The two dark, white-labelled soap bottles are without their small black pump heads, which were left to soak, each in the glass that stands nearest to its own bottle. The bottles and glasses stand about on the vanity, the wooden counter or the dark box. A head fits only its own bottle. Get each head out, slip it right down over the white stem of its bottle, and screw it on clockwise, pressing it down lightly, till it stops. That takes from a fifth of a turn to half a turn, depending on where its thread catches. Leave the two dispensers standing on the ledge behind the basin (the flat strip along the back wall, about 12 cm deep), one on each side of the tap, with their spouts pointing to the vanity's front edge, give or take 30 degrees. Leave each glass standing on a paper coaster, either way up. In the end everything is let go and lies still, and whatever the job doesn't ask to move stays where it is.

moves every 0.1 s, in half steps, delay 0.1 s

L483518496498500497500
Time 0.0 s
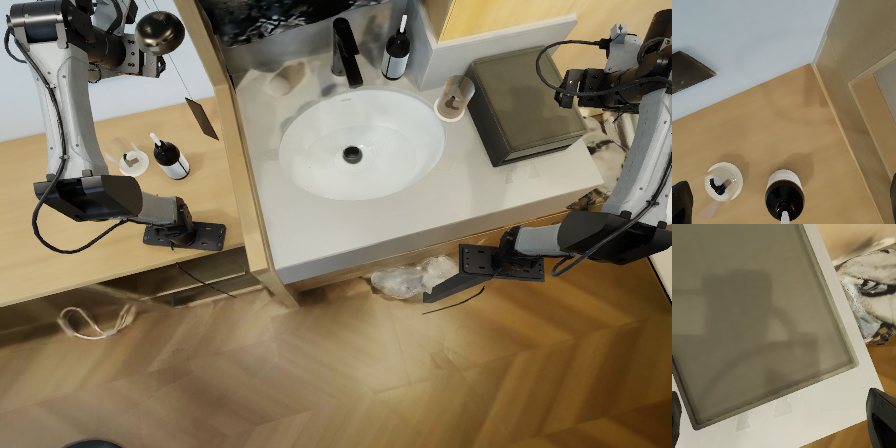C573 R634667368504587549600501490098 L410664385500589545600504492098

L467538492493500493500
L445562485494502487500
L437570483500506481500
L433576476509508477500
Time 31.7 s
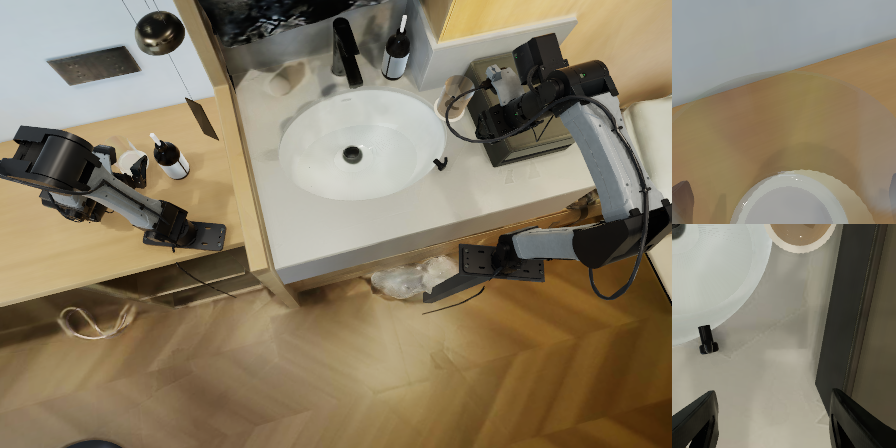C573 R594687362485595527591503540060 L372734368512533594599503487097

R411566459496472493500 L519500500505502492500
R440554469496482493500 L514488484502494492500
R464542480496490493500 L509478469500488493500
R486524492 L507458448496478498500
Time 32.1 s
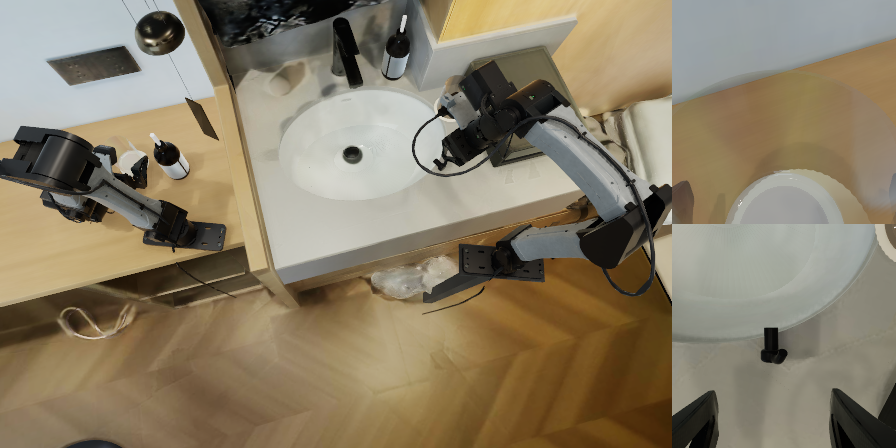C573 R577697356481596521581503559060 L373734368512533594599502487097

R496514498 L502444435495472508500
R502510499 L508440438490474511473
R502510499 L511444446487480513473
R502510499 L519440467481496514486
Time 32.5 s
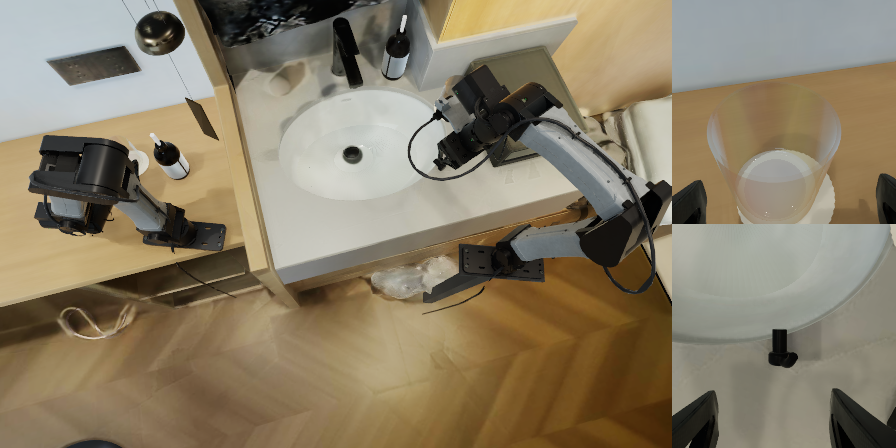C573 R576698355482596520580503560060 L374724357498537593600494505078

R500510500 L518432484476508518500
R500508500 L520418494469522526500
R500508500 L533412496464528525500
R500508500 L562418497462536526500
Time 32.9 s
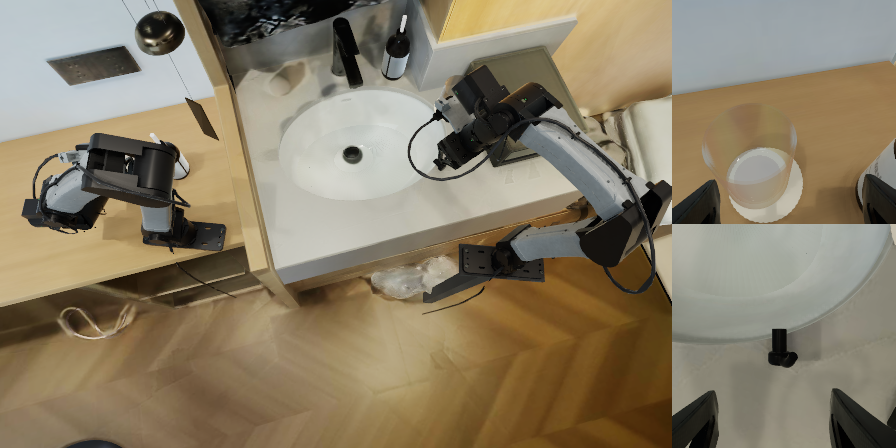C573 R576699355482596520580503560060 L379711355500548588600496503071

R500508500 L580424492462540526500
R500508500 L598438498477540517500
R502508499 L603448506492540510500
R502506499 L580464511504530502500
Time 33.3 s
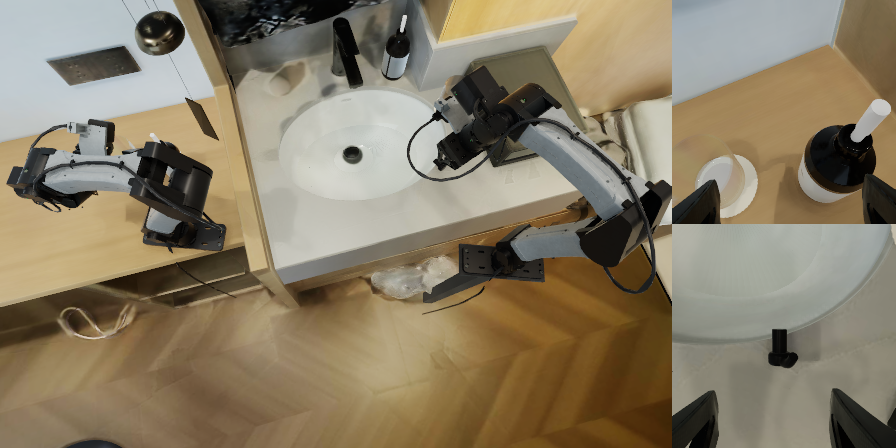C573 R576699355483597520580502560060 L394698355514561578598500482071

L555470513509520499500
L527478509509510499500
L514482508509506499500
L509484506508504502500
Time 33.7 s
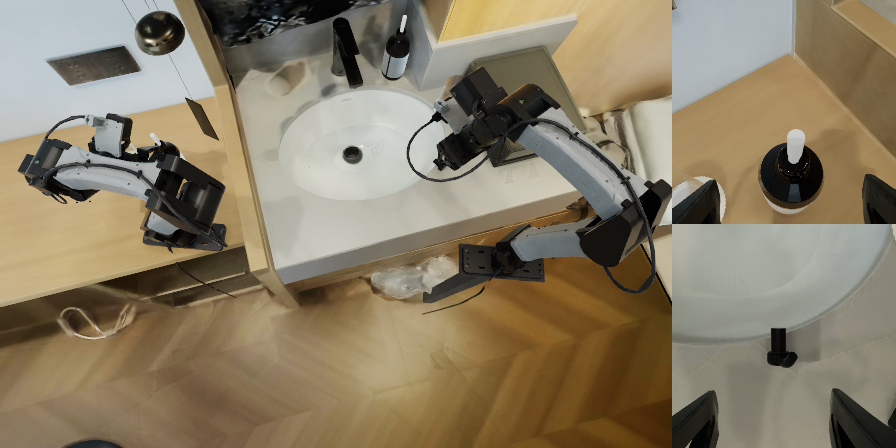C573 R576699355483597520580502560060 L403695356522561576596500472071

L506484506507504503500
L508486505506504501500
L506486506506504501500
L506486506506504501500
L506486506506504501500
L505486504506502501500
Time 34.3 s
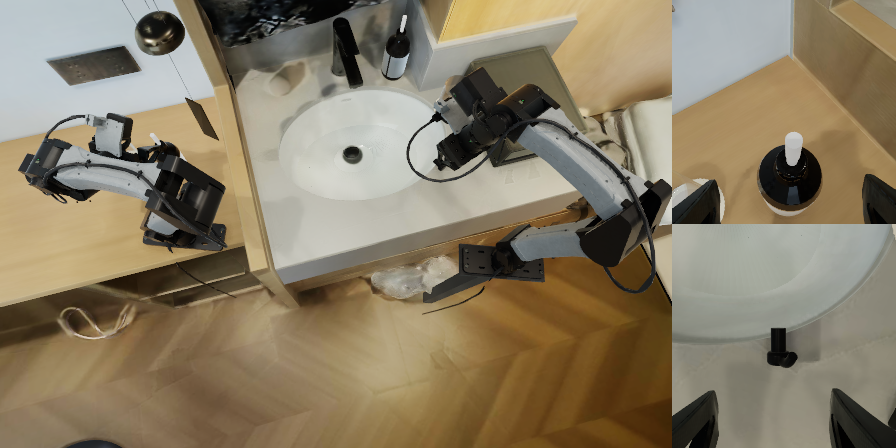C573 R576699354484597520580502560060 L403695356522561576596501472071

L505486504506502501500
L505486504506502501500
L505486504506502501500
L505486504506502501500
L505486504506502501500
L503488505506502501500
L502490503
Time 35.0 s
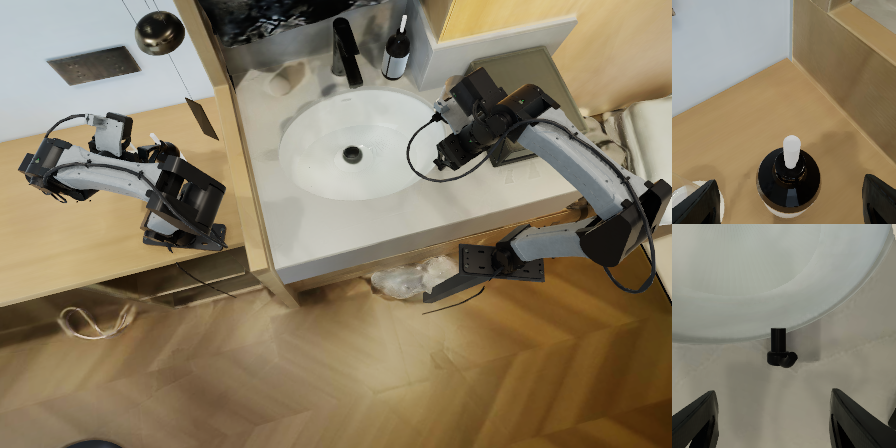C573 R576699354484597520580502560060 L404694356522560577596501472071

L502494503
L501496502
hold
hold
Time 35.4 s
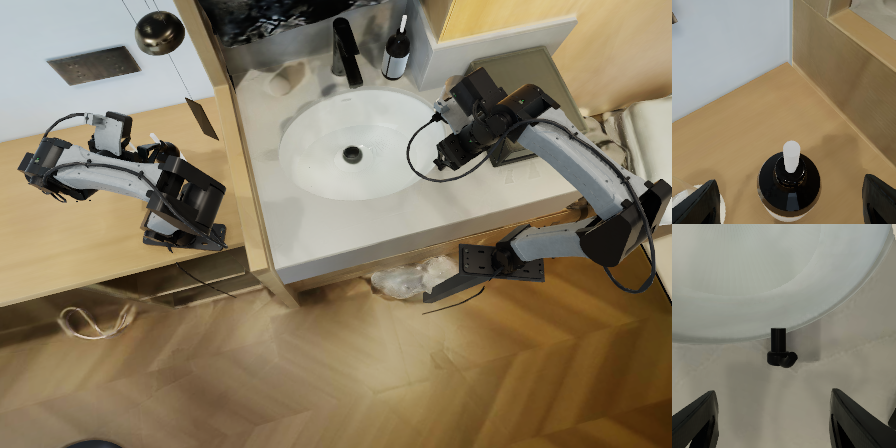C573 R576699354484597520580502560060 L404694357522559577596501471071

R499516503491500494490 L503504505507500500500
R498534504483500487490 L504510510512498497500
R497554507473500479495 L509524514522494493500
R497560507471500476500 L512538519529492486500
R495550508480500484500 L514542522534494483500
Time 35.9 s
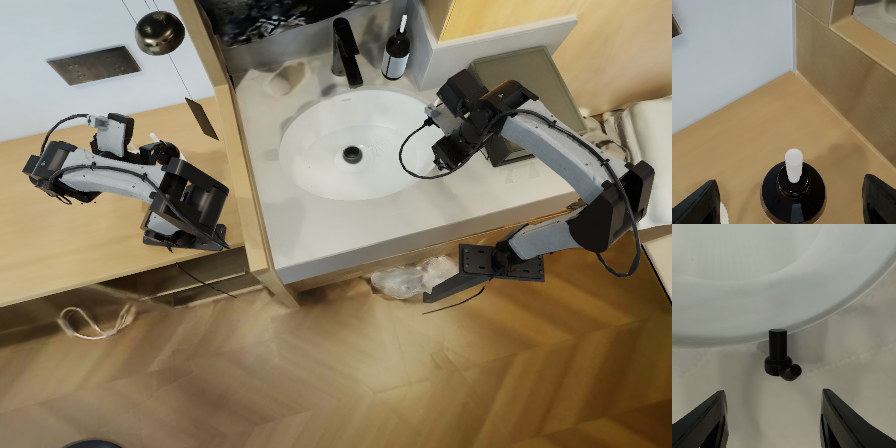C573 R576708355493599508580501559050 L404695358522553582596504472071

R493536511491500494500 L512540523539494480500
R494512509 L512524516529496482500
R498516504 L513522513529498482484
R501524502 L510522515528500485484
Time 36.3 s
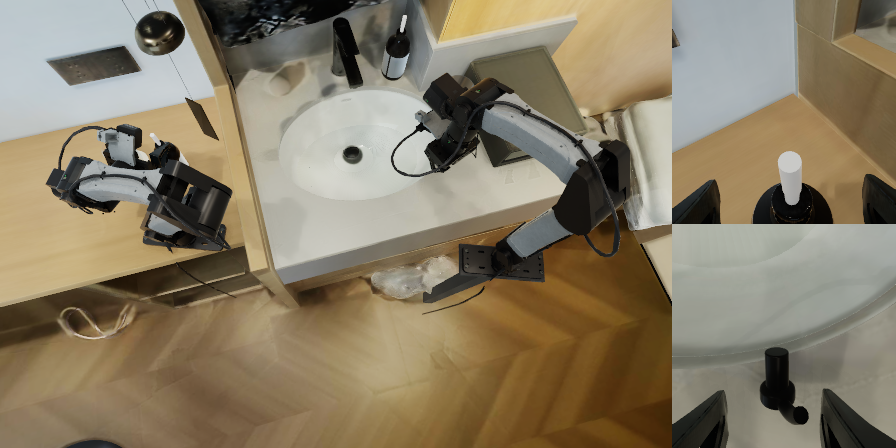C573 R575715356498600501581501559050 L405701361523538590596504474067

R502522499 L509526511523500483492
R503516498 L511520510520502483500
R502510499 L513520509520504483500
R502508499 L514522508518504484500
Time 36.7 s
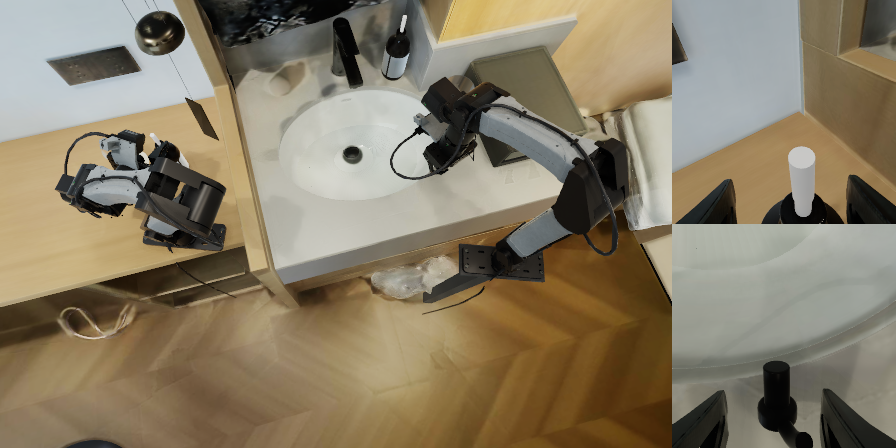C573 R575718356498600501581501559050 L405703362523527593597506474055

R502506499 L515518505513504487500
R502504499 L515516505511504488500
L515518505513504487500
L515522502511504484500
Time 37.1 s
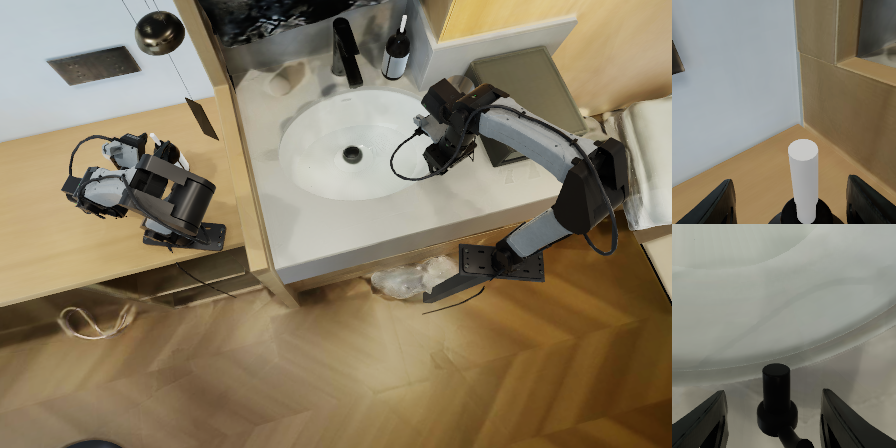C573 R575718355498600501581501559050 L405705364526518595596507472055

L517518501507504481500
L514516500505504485500
L513512499504502491500
L515512498502502492500
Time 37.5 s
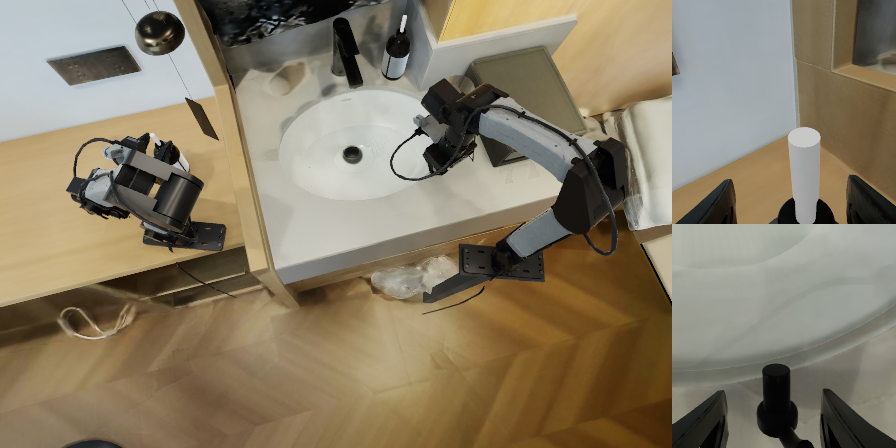C573 R575719355498600501581501559050 L405707365529512595596504471055

L514512496500500493500
L512514497500500493500
L512514497498500494500
L512514497498500494500
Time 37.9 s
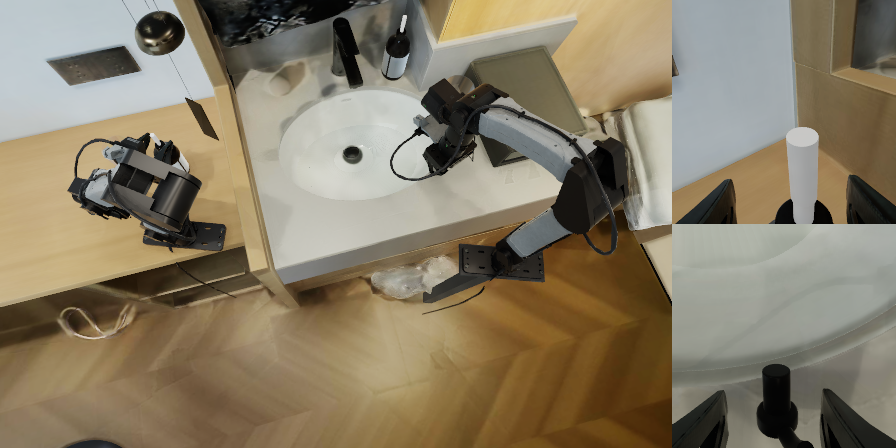C573 R575719355498600501581501559050 L405707365529511595595504471055

L512514497497500492500
L512512497497500492500
L512512497496500490500
L512514497496502490500
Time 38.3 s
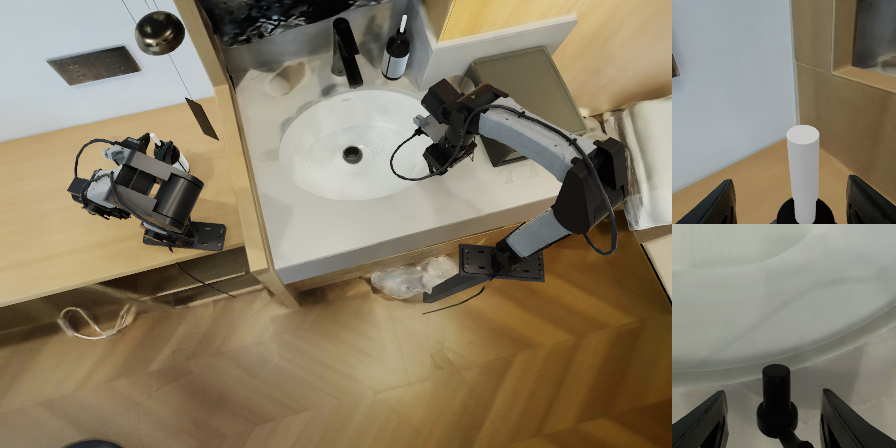C573 R575719355498600501581501559050 L405707365529511595596505471055

L512514497498502489500
L512514497497500492500
L511512495498500494500
L512512497498500494500
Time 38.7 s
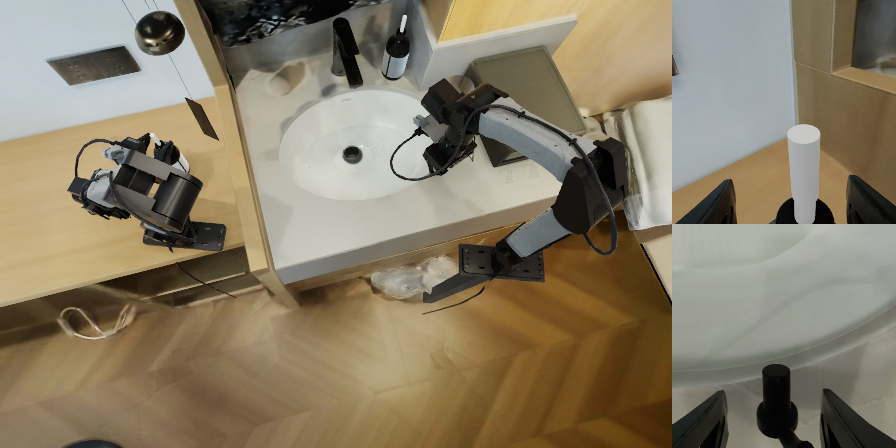C573 R575719355498600501581501559050 L405707365529510595595503471055

L510512496
L512512497498500494500
L512512497498500494500
L512512497497500492500
L512512497497500492500
L512514497496500490500
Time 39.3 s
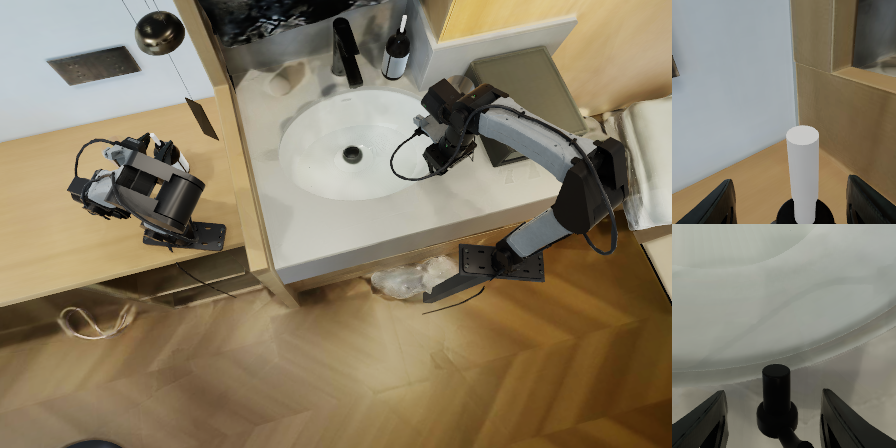C573 R575719355498600501581501559050 L405707365529510595595504471055

L512514497496500490500
L512514497496502490500
L512514497496502490500
L511514495497500492500
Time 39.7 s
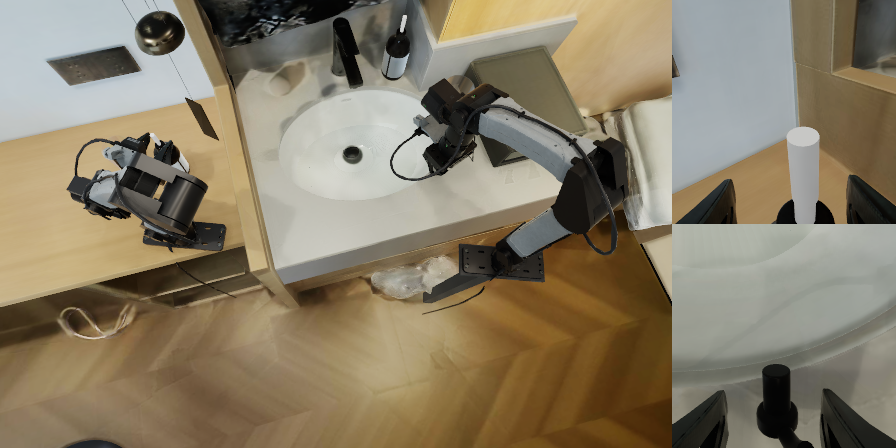C573 R575719355498600501581501559050 L405707365529510595595504471055

L510512496
L510510496
L510510496
L510510496498500494500
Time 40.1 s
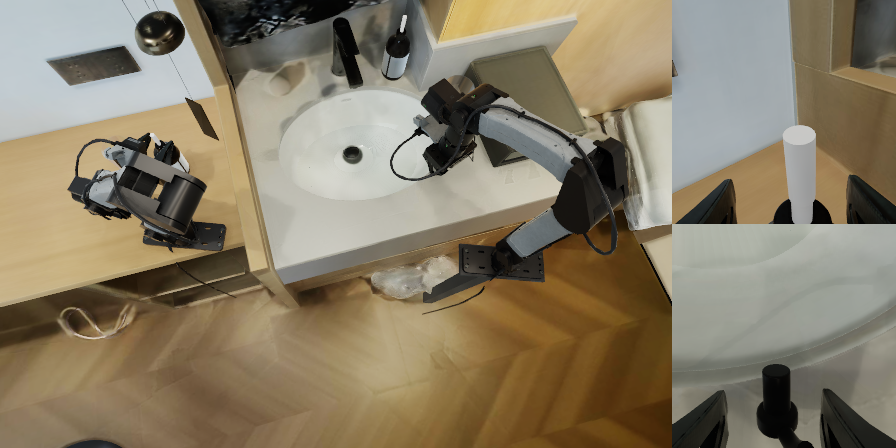C573 R575719355498600501581501559050 L406707365529510595595504470055

L508516497498500494487
L508520497498500494487
R500500500500500500460 L510520496498500494460
R500500500500500500460 L511518495498500494460
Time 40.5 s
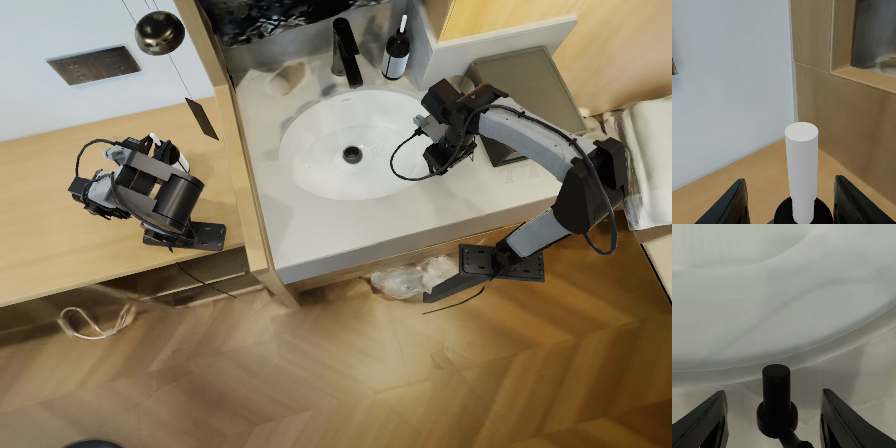C573 R575719355498600501581501559050 L406707365529510595595504470043

R500500500500500500470 L511516495497500495474
R500500500500500500481 L511516495497500495474
R500500500500500500481 L510516496497500495475
R500500500500500500481 L510516496497500495490
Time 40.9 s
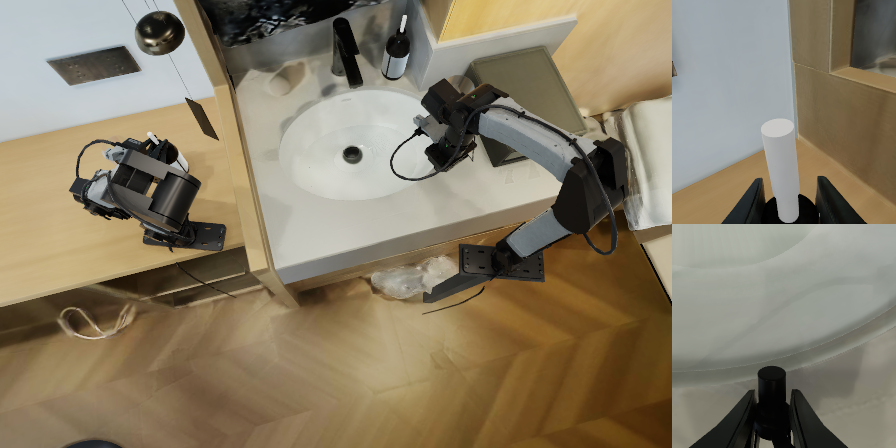C573 R575719355498600501581501559019 L406707365529509595595504470026

R504496495500514500490 L506490498
R508490490500530500490 L503464498498500497490
R516486480500556500490 L511432503498506501490
R522480472501578502490 L513402509505512508490
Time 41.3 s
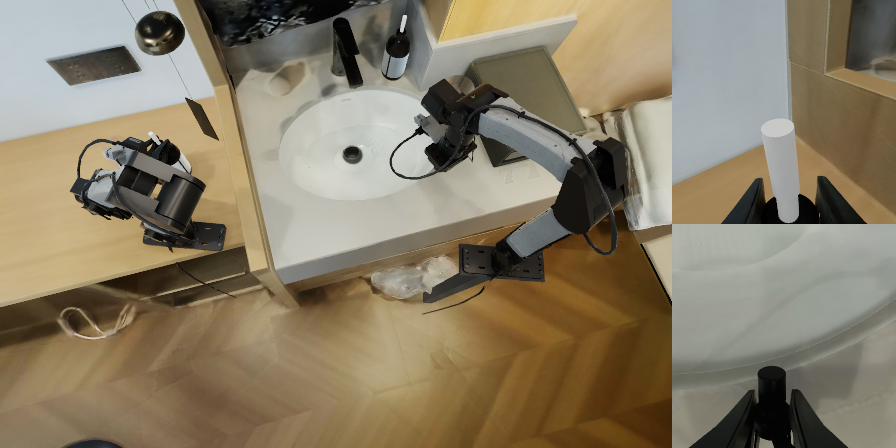C573 R575719355498600501583501556019 L407707364530511595595500470026

R527480464501596502490 L535390511501522513490
R527480464502604503490 L556394510491528515490
R527486464502610503490 L574392501483522506490
R528492461502612503490 L582390491475514494490
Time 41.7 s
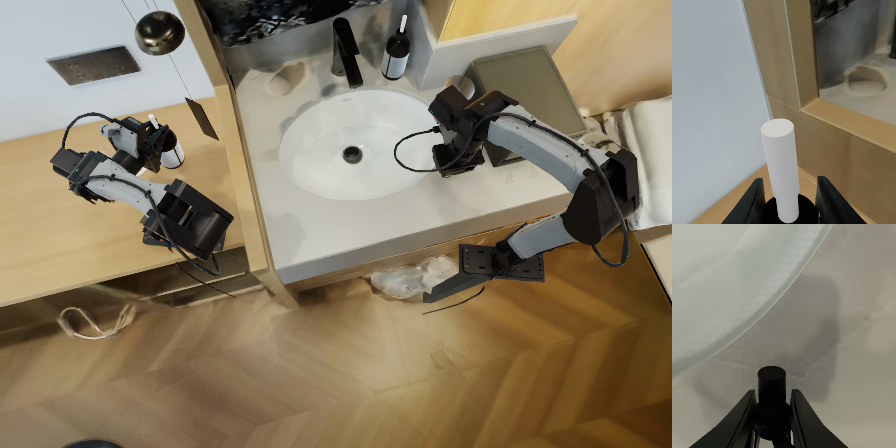C573 R580718349499600501599500514019 L414690366541519589589514456026

R524498463502608503490 L581388475476496484490
R524502466501604502490 L571386467478484481490
R516502476501582502490 L553394450489470483490
R511502484502560503490 L534398441500462488490
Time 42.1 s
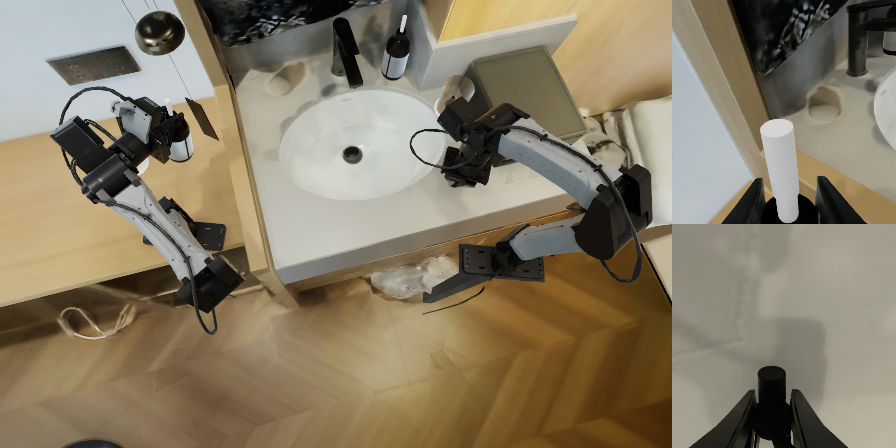C573 R584718343501600501595500469019 L428673362546526585584518449026

R505498490504536502490 L515416429507466493490
R505498492501522502490 L510426418512476497490
R501498494500512500540 L498446418506486487490
R501498494500508500540 L483460435498486482490
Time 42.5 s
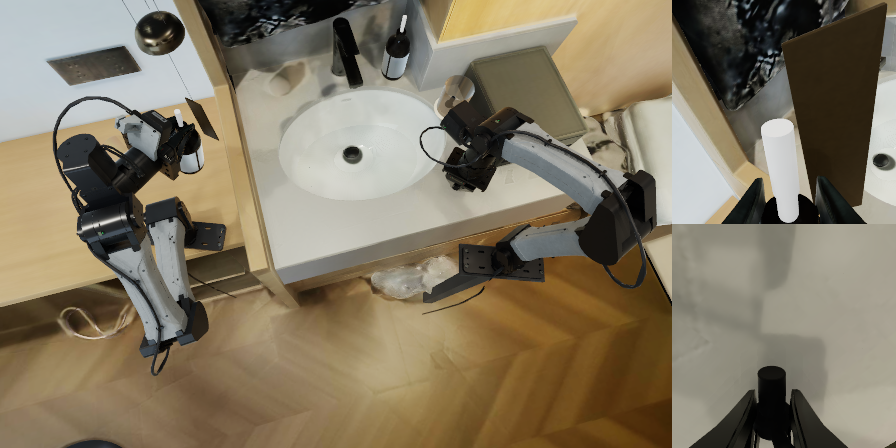C573 R585719340501600501585500448024 L440658345546521586585519450026

R502498496500506500531 L499474449493510481490
R501498497 L514478455490524480490
R501498497 L525478465489534483490
R501498497 L534478471489540486490
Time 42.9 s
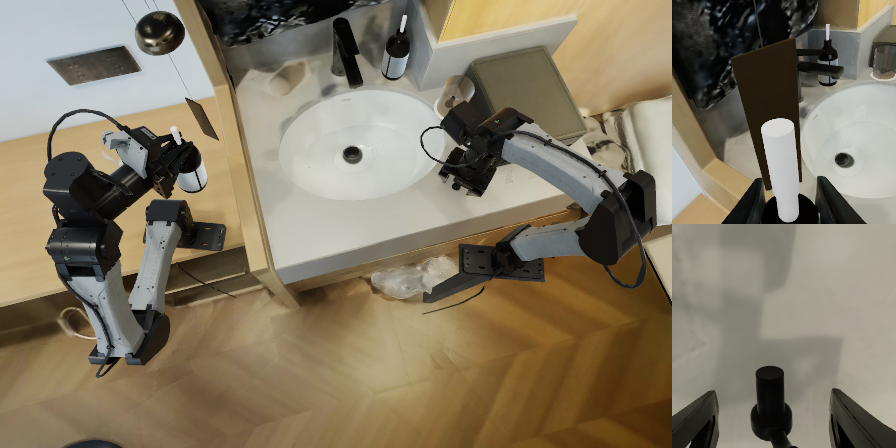C573 R585719340501600501584500446060 L443655335559522578578509439026

R501486497501500502500 L540478482489546490490
R501474497 L548478486491550494490
R497462499503480501500 L551474487501554497490
R495450503507460503500 L554476485507554500490
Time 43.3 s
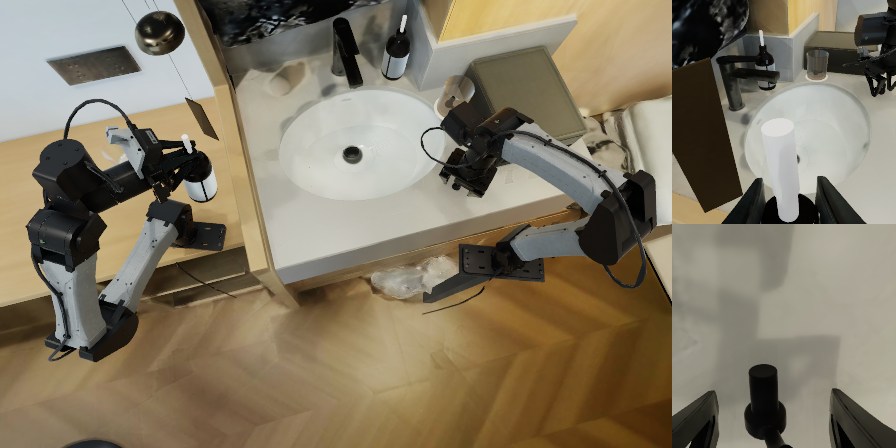C573 R586719339503600499585498447060 L449654330579524557558502418026

R489452512510420505500 L556478484513556501490
R488462510511390503500 L559482484518556503490
R489470509510364501500 L562482478523558499490
R492472510512352500500 L563488472523556499490
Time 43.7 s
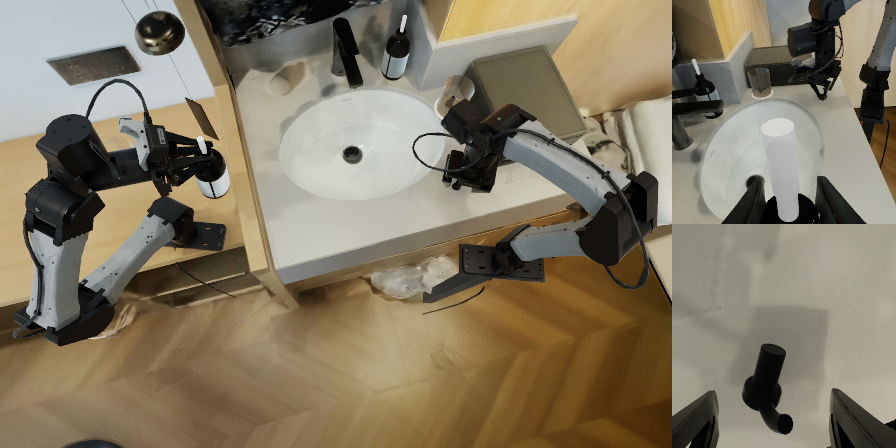C573 R586716339502600499598498480060 L458649326594520529528508404026

R495472510511344498500 L567492479519546497490
R494472509511340498500 L574492486518540495490
R494474509510338496500 L592498480514542496490
R494474509510338496500 L604504470508544497490
